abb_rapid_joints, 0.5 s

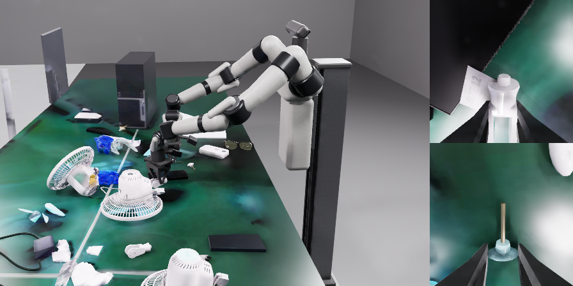R joints -44 37 -49 -71 -60 -57 -55, 464 -207 16, -1 1 -100, 15 99 1, 28. L joints -50 8 -58 -55 -39 -13 -71, 521 17 20, -1 -2 -100, -66 75 -1, 24. Camera 477 1802 824, -9 -93 -34, -100 10 0
T_ROB_R: MoveAbsJ [-44.2,37.3,-48.8,-70.7,-60.4,-57.2,-54.6], vmax, fine, tool0;
T_ROB_R: g_MoveTo 28.5;
T_ROB_L: MoveAbsJ [-49.8,7.7,-57.7,-55.3,-39.3,-12.9,-71.4], vmax, fine, tool0;
T_ROB_L: g_MoveTo 24.1;

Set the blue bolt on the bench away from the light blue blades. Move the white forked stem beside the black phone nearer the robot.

T_ROB_R: MoveAbsJ [-45.9,39.2,-50.1,-73.2,-56.9,-56.5,-56.2], vmax, fine, tool0;
T_ROB_R: g_MoveTo 0.0;
T_ROB_L: MoveAbsJ [-51.4,9.4,-58.7,-59.0,-38.5,-11.3,-73.4], vmax, fine, tool0;
T_ROB_L: g_MoveTo 0.0;
